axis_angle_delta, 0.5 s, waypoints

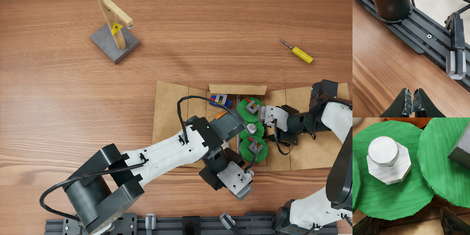R 272 -226 17, 12 59 -80, 98 -18 2, 58. L 98 -111 86, -53 -46 -71, -66 75 0, 0. Camera 20 2 890, 32 4 -95, -1 -100 -5

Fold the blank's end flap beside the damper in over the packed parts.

right position: -0.3 -0.8 -0.7; rotation: -0.75 0.58 -0.30 3.3; gripper: 5.7
left position: 2.0 -0.3 0.0; rotation: -0.18 0.84 -0.51 0.7
